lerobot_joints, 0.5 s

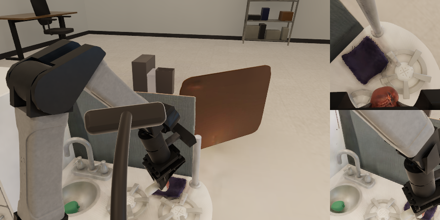R joints -24 104 56 -21 5 19, 312 -137 109, 30 -22 -93, -68 -73 -4, 35. Camera -190 -291 616, 86 23 -45, 25 -97 0
{"j1.pos": -23.7, "j2.pos": 103.6, "j3.pos": 55.9, "j4.pos": -21.0, "j5.pos": 4.9, "j6.pos": 19.0, "grip.pos": 48}

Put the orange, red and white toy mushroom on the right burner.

{"j1.pos": -31.3, "j2.pos": 114.2, "j3.pos": 61.8, "j4.pos": -18.6, "j5.pos": 3.5, "j6.pos": 10.0, "grip.pos": 39}
